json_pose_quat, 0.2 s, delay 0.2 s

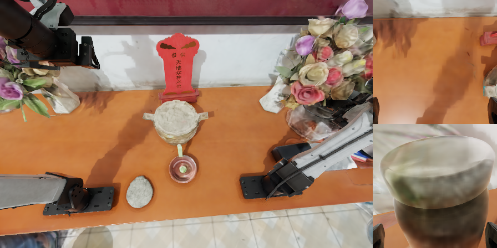R 351 -649 114, 97 -15 -20, -17 -98 -10, 89. L 274 246 316, 47 -2 -88, -2 -100 1, 98. Camera -80 -1 566, 54 -6 -84, -7 -100 3
{"right": {"position": [0.351, -0.649, 0.114], "rotation": [0.018, 0.769, -0.099, 0.631], "gripper": 0.089}, "left": {"position": [0.274, 0.246, 0.316], "rotation": [0.009, 0.969, -0.011, 0.245], "gripper": 0.098}}

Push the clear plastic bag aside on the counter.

{"right": {"position": [0.375, -0.659, 0.123], "rotation": [0.063, 0.754, -0.093, 0.647]}, "left": {"position": [0.273, 0.247, 0.317]}}
